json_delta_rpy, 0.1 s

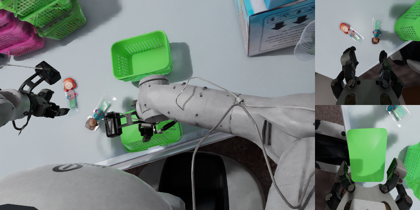R 256 102 94, -12 49 -86, 97 24 0, 119. L 298 354 196, 21 -1 -98, -54 -83 -11, 65. Camera 149 -203 878, 20 30 -93, 4 -95 -30

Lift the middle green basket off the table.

{"right": {"position": {"x": -0.1, "y": 1.1, "z": -3.2}, "grip": 1.00}, "left": {"grip": 0.55}}
